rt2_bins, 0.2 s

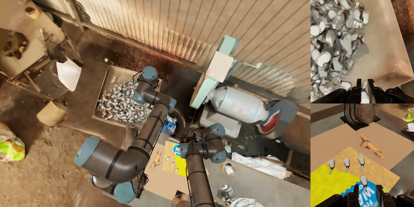R 326 -36 71, -51 35 -78, 60 80 -3, 34. L 607 284 78, 1 -3 -100, 96 -27 2, 15. Camera 301 143 1234, 20 7 -98, 38 -92 1

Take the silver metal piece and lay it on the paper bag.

0 125 135 142 119 118 102 158 87 121 134 116 126 145 254
